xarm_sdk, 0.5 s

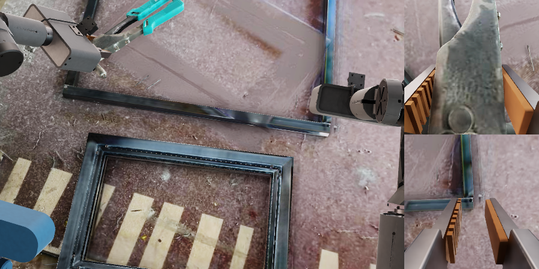R 604 -408 133, 44 3 -90, 8 -100 1, 17. L 638 91 70, 50 -36 -79, -58 -81 0, 39. Camera 120 -267 960, 40 10 -91, 27 -96 1
right.set_servo_cartesian([603.7, -407.8, 133.5, 179.6, -26.2, 4.9])
right.set_gripper_position(216)
left.set_servo_cartesian([638.4, 91.4, 70.0, -179.9, -37.6, -35.6])
left.set_gripper_position(485)

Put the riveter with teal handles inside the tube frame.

right.set_servo_cartesian([603.4, -407.2, 131.3, 179.8, -26.1, 4.8])
right.set_gripper_position(213)
left.set_servo_cartesian([652.4, 81.9, 26.5, -179.7, -37.7, -35.1])
left.set_gripper_position(0)
